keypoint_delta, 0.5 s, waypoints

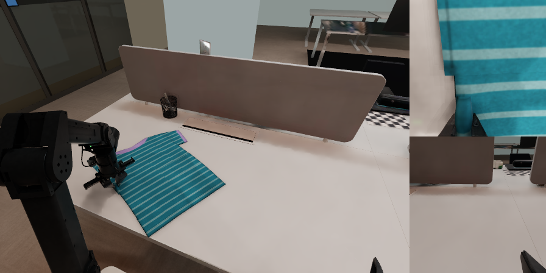R 376 436 156, 31 3 95, 95 2 -31, 87. L -321 583 487, -11 99 10, 70 0 71, 12. Camera 603, 0 60 80, 100 0 0

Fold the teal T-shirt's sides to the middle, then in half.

R500500500 L501490501492500490508500507
